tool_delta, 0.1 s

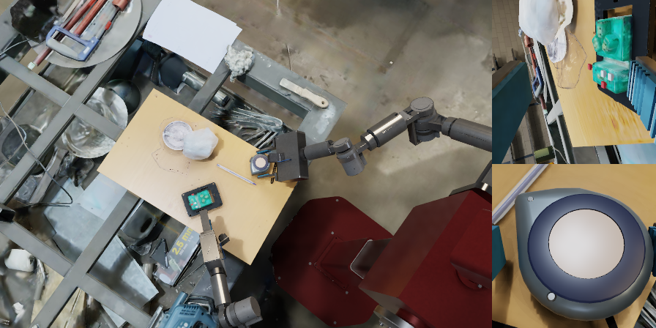R 50 1314 290, -71 70 -3, -5 -1 100, 74. L -122 1259 109, -23 39 89, 10 92 -37, 52. Camera 1346, 0 98 22, 100 0 0

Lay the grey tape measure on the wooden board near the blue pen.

R500501480499499500500 L500504501499500500501
